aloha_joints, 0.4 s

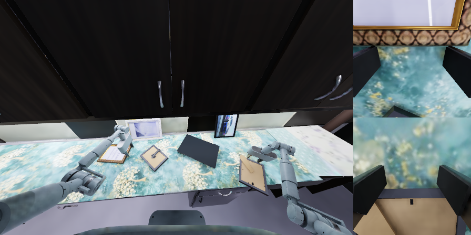R joints 132 -66 -68 -57 7 80 -2, 560 -673 20, 21 -13 -97, -49 -87 1, 73. L joints -135 -82 112 -54 -18 84 -98, 639 444 20, 1 0 -100, 100 -9 1, 88. Base. Camera 119 0 858, 77 0 -64, 0 -100 0
[-2.360, -1.436, 1.958, -0.943, -0.318, 1.464, -1.711, 1.00, 2.312, -1.158, -1.179, -0.992, 0.116, 1.402, -0.028, 0.82, 0.000, 0.000, 0.000]

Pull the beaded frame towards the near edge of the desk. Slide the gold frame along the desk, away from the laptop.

[-2.333, -1.406, 1.942, -0.985, -0.329, 1.475, -1.694, 1.00, 2.258, -1.170, -1.173, -1.069, 0.129, 1.429, -0.015, 0.83, 0.000, 0.000, 0.000]
